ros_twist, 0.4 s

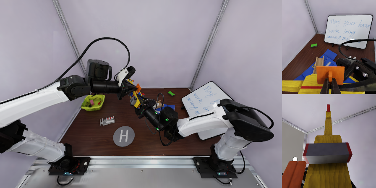R 212 26 308, 71 64 29, -6 46 -89, 44. L 221 35 372, 41 -83 -37, -91 -38 -15, 5. Camera -171 0 651, 78 1 -63, 0 -100 -1

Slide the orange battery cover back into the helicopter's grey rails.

right_twist: {linear: {x: 0.000, y: -0.001, z: 0.002}, angular: {x: 0.01, y: 0.00, z: 0.00}}
right_gripper: {position: 0.000}
left_twist: {linear: {x: -0.002, y: 0.024, z: 0.005}, angular: {x: -0.05, y: 0.01, z: 0.00}}
left_gripper: {position: 0.002}
